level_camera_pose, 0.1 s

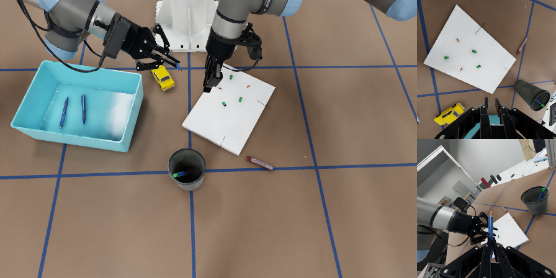R -65 576 483, 86 49 -16, -48 66 -58, 9. L 27 658 467, -23 93 -29, 7 -28 -96, 24. Camera 802, 4 91 41, 100 -5 0
R484644371586549484452566442009 L507665367477593471507472404024

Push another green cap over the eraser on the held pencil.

R484644371586549484452566442000 L511674369486597480469477408024
